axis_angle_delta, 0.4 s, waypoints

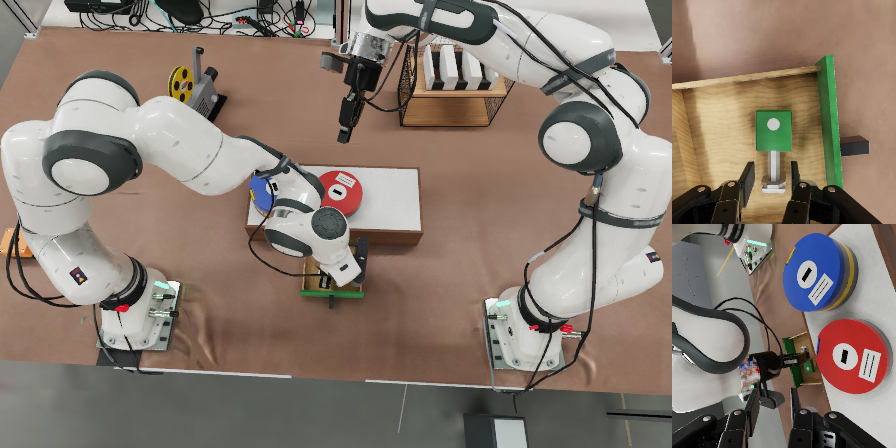R 316 -15 333, -72 24 -66, 62 -22 -75, 33. L 73 11 44, 0 0 -100, -99 10 0, 38. Camera -248 -16 1116, 40 1 -92, 5 -100 1

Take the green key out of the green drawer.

right position: 0.0 0.0 0.0; rotation: 0.91 0.41 -0.05 0.1; gripper: 3.2
left position: -0.1 -0.2 -2.0; rotation: -0.25 0.89 0.39 0.2; gripper: 3.8
